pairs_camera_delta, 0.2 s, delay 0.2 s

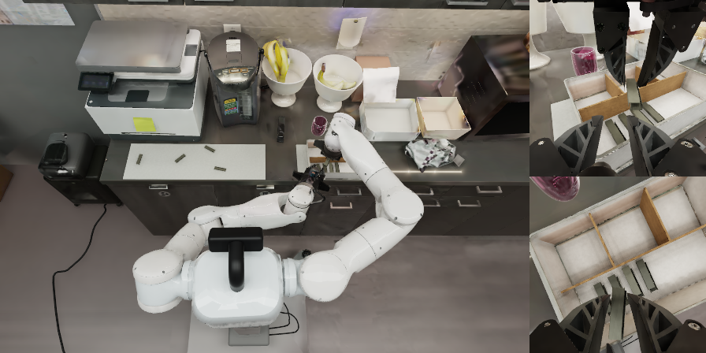R 260 -74 1271, 7 26 96, 92 35 -16, 16. L 211 -29 1257, 42 -52 75, 89 42 -21, 24. Camera 1167, 2 -48 -88

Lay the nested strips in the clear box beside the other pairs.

R: position x=+51 y=-1 z=+6 rotation rx=+0.3 ry=-6.4 rz=-13.4 grip=-5 | L: position x=+4 y=+15 z=+20 rotation rx=+2.8 ry=+0.9 rz=-1.6 grip=-8
